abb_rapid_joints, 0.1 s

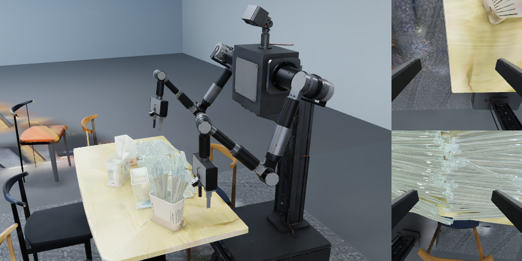R joints 119 -75 -81 -106 22 129 -8, 424 -406 170, 14 10 -98, 13 -99 -8, 82. L joints -110 -87 102 -112 -9 131 -16, 465 420 158, 0 1 -100, -2 -100 -1, 82. Camera 967 1666 927, -33 -88 -34, -94 35 0
T_ROB_R: MoveAbsJ [119.3,-74.5,-80.7,-106.4,21.8,129.5,-7.6], vmax, fine, tool0;
T_ROB_R: g_MoveTo 81.8;
T_ROB_L: MoveAbsJ [-110.4,-86.5,102.3,-111.9,-9.1,131.2,-16.2], vmax, fine, tool0;
T_ROB_L: g_MoveTo 81.7;

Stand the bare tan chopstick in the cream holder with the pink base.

T_ROB_R: MoveAbsJ [117.5,-73.8,-76.5,-108.4,30.2,118.1,-17.2], vmax, fine, tool0;
T_ROB_L: MoveAbsJ [-110.4,-86.7,102.5,-111.7,-9.1,131.0,-16.3], vmax, fine, tool0;
